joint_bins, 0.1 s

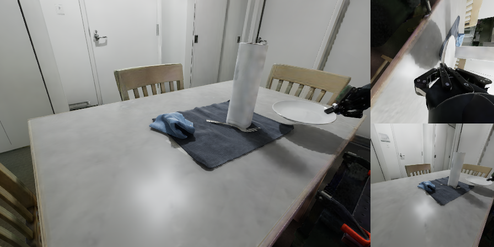R joints -13 34 -52 -140 77 96 -81, 298 -254 80, 60 55 -58, 41 41 81, 6. Camera 188 516 310, 67 -58 -46, -64 -77 5

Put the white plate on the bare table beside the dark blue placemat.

124 131 130 134 131 127 132 0
